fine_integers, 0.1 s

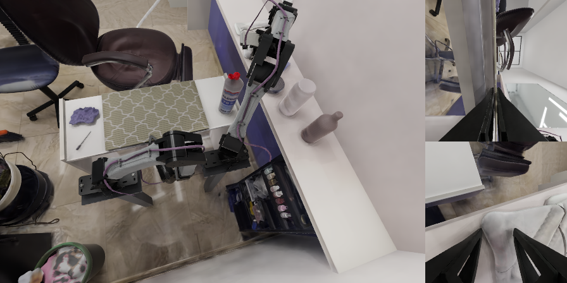R 427 -457 177, 40 14 -91, 91 -21 37, 50. L 154 59 11, 98 21 -1, 1 1 100, 4. Camera -209 -23 780, 35 -21 -91, -25 -96 13
42671,-45658,17663,22466,18757,6088,4994,15387,5891,1132,11007,13815,13508,368

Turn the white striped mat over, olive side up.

42431,-45744,17357,22663,18819,5881,4601,15681,5142,1014,11384,13521,13218,0
